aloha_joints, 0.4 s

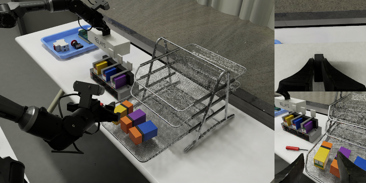R joints -20 72 -24 -76 -53 46, 311 -233 181, 80 51 -32, 55 -84 3, 49. L joints -8 133 -123 8 45 -13, 610 223 170, 68 2 -73, 1 -100 -2, 14. Camera 4 -789 704, 49 63 -61, 79 -61 1
[-0.142, 2.315, -2.148, 0.148, 0.781, -0.232, 0.14, -0.353, 1.251, -0.415, -1.335, -0.930, 0.809, 0.49]

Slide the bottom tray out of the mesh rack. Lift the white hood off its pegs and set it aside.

[-0.146, 2.314, -1.935, 0.177, 0.483, -0.313, 0.00, -0.293, 1.262, -0.459, -1.394, -0.974, 0.877, 0.54]
